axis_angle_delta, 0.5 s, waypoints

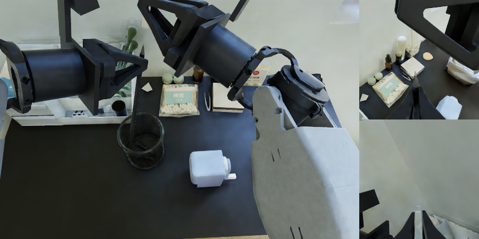R 621 -46 330, 59 78 22, 77 -46 -44, 9. L 586 -24 257, 48 -78 -41, -78 -59 21, 6. Camera 332 -71 533, 50 -3 -86, -4 -100 1

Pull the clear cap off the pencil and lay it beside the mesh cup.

right position: -8.9 4.8 -12.0; rotation: -1.00 0.07 -0.03 34.4; gripper: 0.0
left position: -5.7 12.4 -1.8; rotation: 0.71 -0.12 0.70 30.5; gripper: 0.0
